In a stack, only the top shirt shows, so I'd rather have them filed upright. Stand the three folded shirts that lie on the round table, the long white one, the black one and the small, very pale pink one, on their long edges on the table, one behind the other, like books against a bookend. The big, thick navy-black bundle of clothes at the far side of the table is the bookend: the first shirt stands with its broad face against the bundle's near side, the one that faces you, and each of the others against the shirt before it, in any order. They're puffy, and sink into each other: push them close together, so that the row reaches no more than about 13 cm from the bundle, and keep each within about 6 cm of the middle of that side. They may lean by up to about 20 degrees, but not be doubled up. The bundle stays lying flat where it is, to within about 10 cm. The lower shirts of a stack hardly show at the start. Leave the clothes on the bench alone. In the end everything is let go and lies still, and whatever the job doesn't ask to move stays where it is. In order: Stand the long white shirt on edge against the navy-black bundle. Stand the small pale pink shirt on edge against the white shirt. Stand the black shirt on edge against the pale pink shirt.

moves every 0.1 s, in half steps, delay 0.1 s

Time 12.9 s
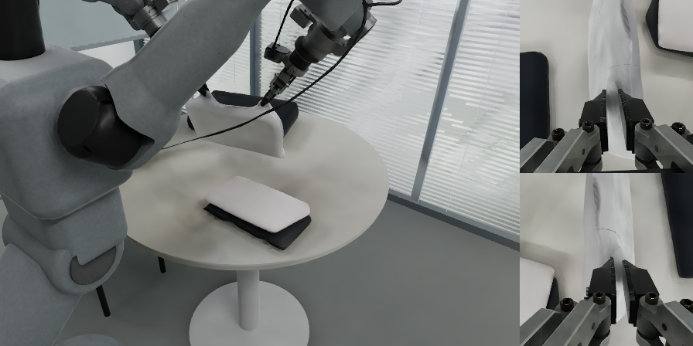C533 R501606492448580530541493591010e512508394 L465606509556580479458506410009e339513508

R481522569503494500491 L475520560502492499491
R481522569502494499491 L473520559502492499491
R483522569500494500491 L476520559502492499491
R485522571500494500491 L479520560500492500491
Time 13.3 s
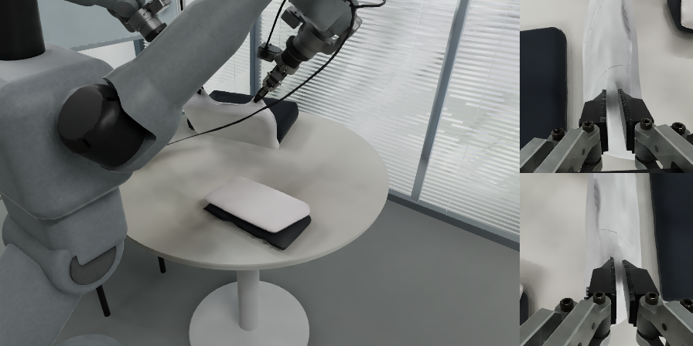C533 R497609505447580528537492593010e511513408 L460610520558580484462508408009e336517509

R485522568503496500491 L479520560500492500491
R495522568 L491520563
R506522570500498500491 L501520566
R509518560 L506516555502498499491
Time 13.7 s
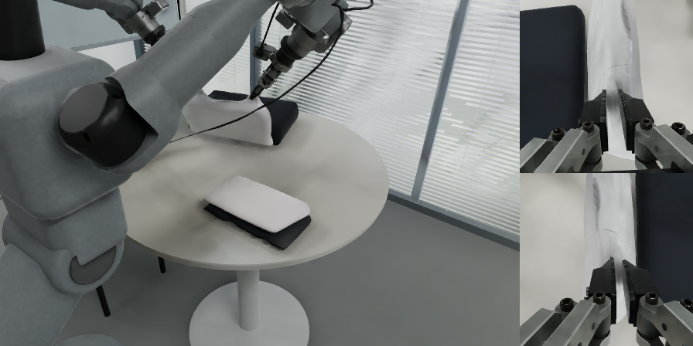C533 R495613520446580526533492594009e510522421 L458614534558580486466508406009e337519511

R516516555 L512514553
R523516555e508562541 L519516553
R520522548e511560532 L517520547
R514524537 L510524535
